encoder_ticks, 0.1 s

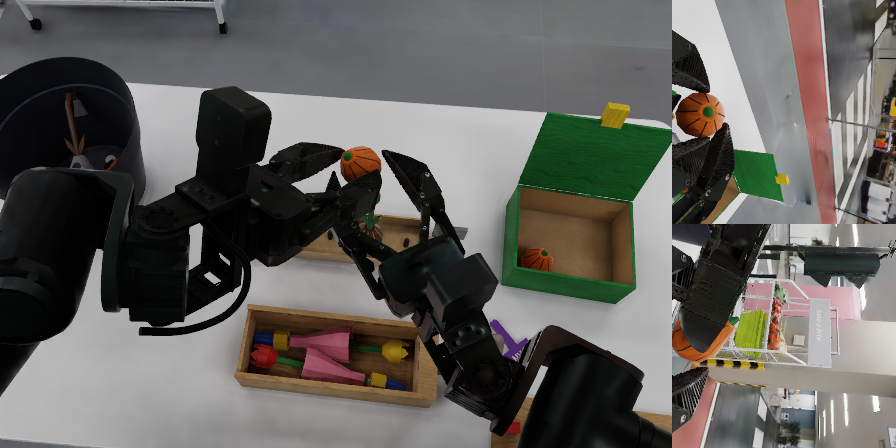R joints -30 -52 66 -125 -40 -4 -36, 484 -19 285, 86 50 2, 50 -86 5, 56. L joints -28 29 -25 -131 84 61 44, 478 -14 292, 69 -55 -46, -55 -82 16, 42. Camera 151 -25 831, 43 4 -90, 10 -100 0
1706,1452,2799,625,1596,2004,1638,56,1728,2375,1769,558,2998,2747,2543,42

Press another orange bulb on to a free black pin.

1706,1452,2799,625,1596,2004,1638,57,1727,2375,1771,558,2998,2747,2544,0
